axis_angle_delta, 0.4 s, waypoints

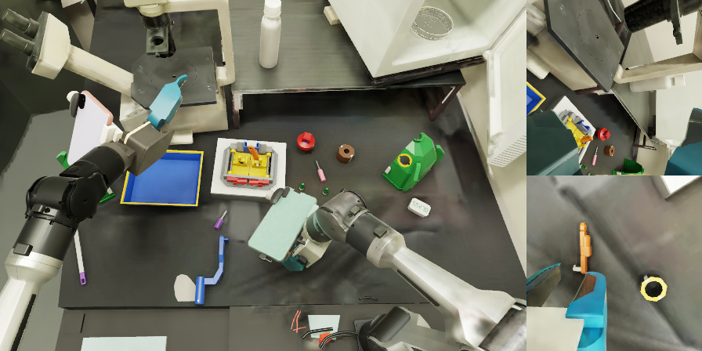R 193 -127 43, 11 12 -99, 74 -67 0, 29. L 442 105 275, 81 -38 -45, 25 -46 85, 22. Camera -2 10 846, 45 -10 -89, -12 -99 5

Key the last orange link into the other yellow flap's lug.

right position: 0.2 0.3 -3.1; rotation: 0.30 0.72 -0.62 0.4; gripper: 3.0
left position: 0.0 0.0 0.0; rotation: -0.38 -0.90 -0.22 0.1; gripper: 2.3
